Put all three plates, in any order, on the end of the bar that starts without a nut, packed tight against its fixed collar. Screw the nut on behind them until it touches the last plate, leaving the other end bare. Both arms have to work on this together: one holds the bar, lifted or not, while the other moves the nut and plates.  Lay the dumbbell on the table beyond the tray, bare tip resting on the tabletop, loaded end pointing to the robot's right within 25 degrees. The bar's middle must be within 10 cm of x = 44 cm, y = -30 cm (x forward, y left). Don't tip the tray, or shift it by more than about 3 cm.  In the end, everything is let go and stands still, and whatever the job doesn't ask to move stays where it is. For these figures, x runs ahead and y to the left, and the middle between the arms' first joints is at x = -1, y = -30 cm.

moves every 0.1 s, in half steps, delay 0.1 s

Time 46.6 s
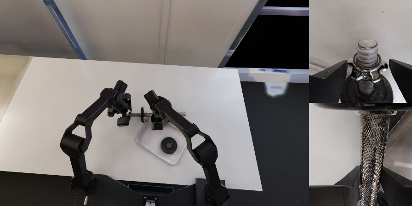C565 R504722335488596523504524403020 L469717332533594496499505600055

L500512490
L501524497
L501530497
L499532498
L499532498
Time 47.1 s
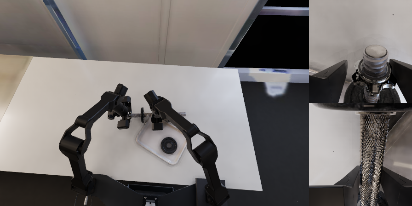C565 R504722335488597523505524403020 L469721330533594497499504600055

L499532498
L500524500
L498512511
L497502524
L497498531
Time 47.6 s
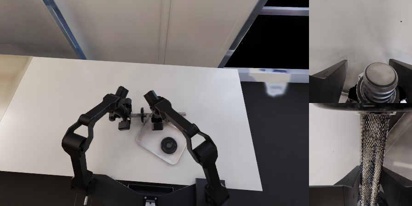C565 R504722335488597523505524403020 L469726331533594496498505600055

L499500523
L501462509
L499424503
L500438493
L499476481
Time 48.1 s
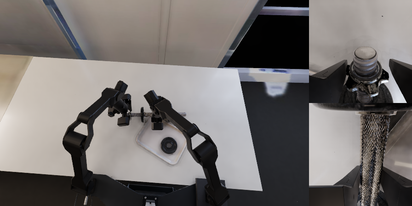C565 R504722335488596524504524403021 L469718334533594495499506600055

L499502471
L498502477
L499512488
L499524496
L499532498
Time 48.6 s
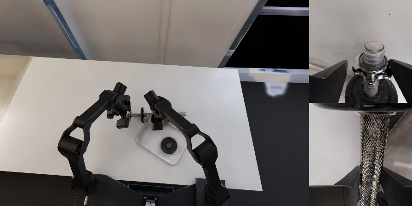C565 R504722335488596523505524403021 L469718330533594497499504600055

L500532500
L499532498
L499532498
L499524498
L498512511
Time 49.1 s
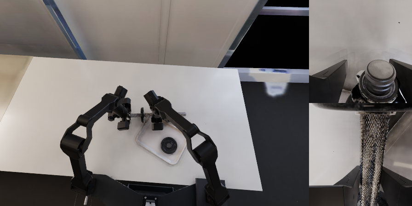C565 R504722335488596523505524403021 L468726330533594496499505600055

L497502524
L498500533
L499500523
L500462510
L499422503
